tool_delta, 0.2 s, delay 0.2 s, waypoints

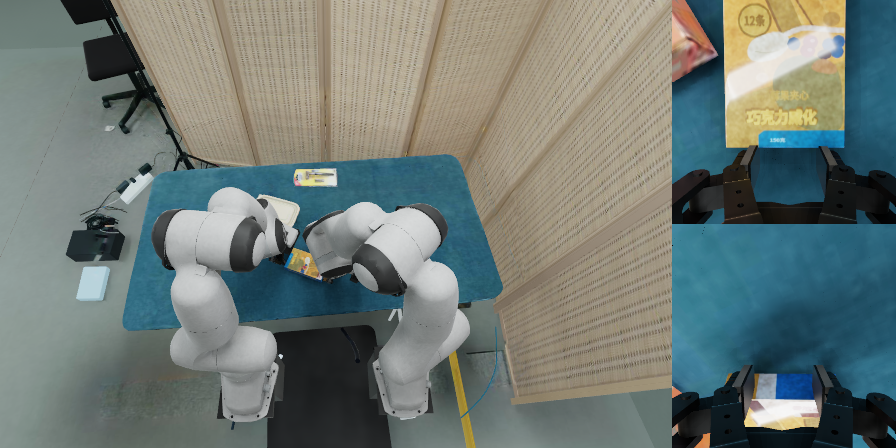R -5 1227 522, -33 94 13, -35 0 -94, 42. L -169 1220 583, 17 99 -4, -36 2 -93, 42. Camera 1255, 2 86 51, 100 -2 0

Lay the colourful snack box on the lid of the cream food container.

R464502433499497500501 L528499451498502500501
